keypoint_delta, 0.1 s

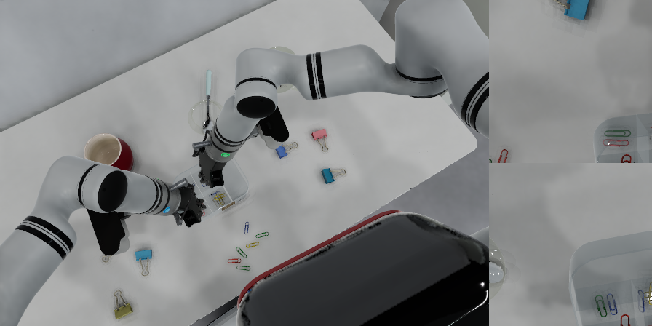R -84 746 220, -31 94 -11, 35 0 -94, 6. L -93 745 159, 31 94 13, -38 0 93, 6. Camera 806, 0 95 32, 100 0 0

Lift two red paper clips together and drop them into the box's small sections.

R493499504500500490497500502 L497499503504500496500500507
